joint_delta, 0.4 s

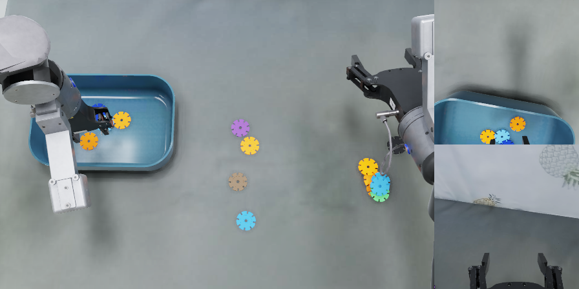R joints -8 11 2 -126 10 61 5, 469 -208 176, 82 14 -56, 16 -99 -1, 70. L joints -102 50 130 -100 14 -25 -55, 378 233 80, 1 -1 -100, -24 97 -1, 40. Camera 147 -3 864, 27 4 -96, 4 -100 -3

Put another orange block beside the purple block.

L583502473569574458546501
